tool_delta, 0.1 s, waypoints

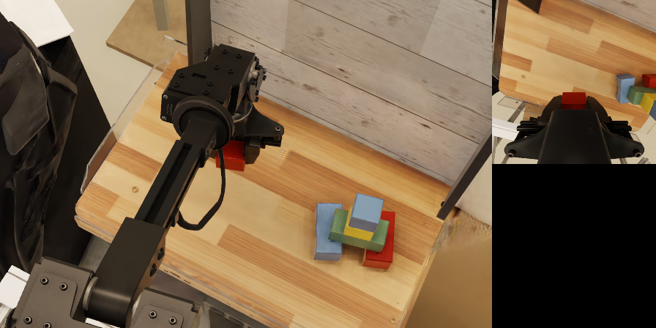R -14 728 334, 0 100 0, 99 0 -15, 30. Camera 870, 0 92 40, 100 0 0

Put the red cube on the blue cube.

R489549485500500503489
